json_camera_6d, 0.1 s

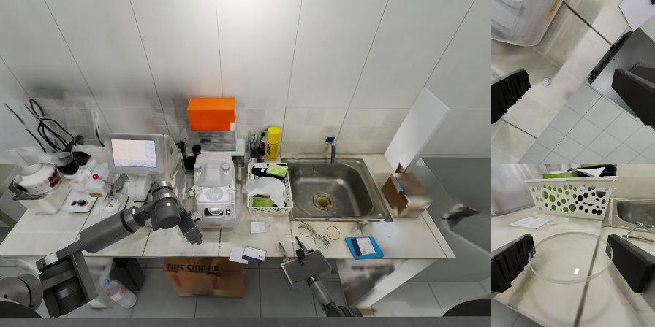R 179 327 960, -34 -51 79, 94 -24 25, 71. L -197 262 885, 12 63 77, 59 57 -56, 84. Base. Camera 937, 0 -70 -71
{"right": {"position": [0.179, 0.327, 0.960], "rotation": [-0.066, -0.824, -0.563, 0.938, -0.244, 0.247], "gripper": 0.071}, "left": {"position": [-0.197, 0.262, 0.885], "rotation": [0.794, -0.528, 0.301, 0.595, 0.573, -0.564], "gripper": 0.084}, "base": [0.000, 0.000, 0.000]}

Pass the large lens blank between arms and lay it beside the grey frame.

{"right": {"position": [0.181, 0.333, 0.965], "rotation": [-0.065, -0.826, -0.559, 0.939, -0.240, 0.245], "gripper": 0.067}, "left": {"position": [-0.197, 0.262, 0.885], "rotation": [0.794, -0.528, 0.302, 0.595, 0.573, -0.563], "gripper": 0.083}, "base": [0.000, 0.000, 0.000]}
